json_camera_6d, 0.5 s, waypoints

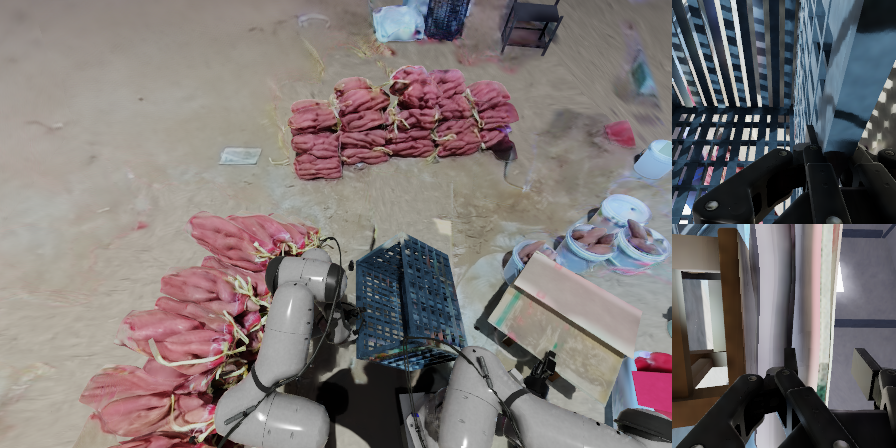R 791 493 1157, 63 -62 46, -3 -61 -79, 49. L 119 390 1396, 74 -3 67, -58 48 66, 12. Camera 1508, -1 -62 -79
{"right": {"position": [0.791, 0.493, 1.157], "rotation": [-0.773, -0.488, 0.404, -0.028, -0.611, -0.791], "gripper": 0.049}, "left": {"position": [0.119, 0.390, 1.396], "rotation": [0.343, 0.875, -0.343, -0.576, 0.484, 0.659], "gripper": 0.012}}

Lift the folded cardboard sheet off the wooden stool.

{"right": {"position": [0.798, 0.497, 1.165], "rotation": [-0.761, -0.506, 0.405, -0.012, -0.614, -0.789], "gripper": 0.049}, "left": {"position": [0.119, 0.390, 1.396], "rotation": [0.344, 0.874, -0.342, -0.574, 0.484, 0.660], "gripper": 0.000}}
